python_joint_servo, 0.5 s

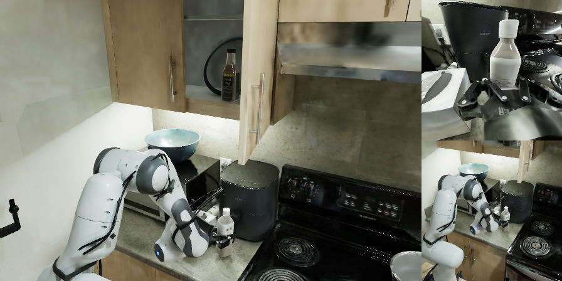R joints 0 26 -1 -132 -156 123 -7, 662 -87 120, 91 -36 -21, -37 -93 -1, 64. Camera -381 -558 965, 83 44 -35, 46 -89 0
arm.servo_j([-0.004, 0.449, -0.014, -2.305, -2.725, 2.144, -0.116])
arm.gripper.move(0.064)

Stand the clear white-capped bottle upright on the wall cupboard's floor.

arm.servo_j([0.029, 0.034, -0.018, -2.285, -2.491, 2.506, -0.493])
arm.gripper.move(0.024)
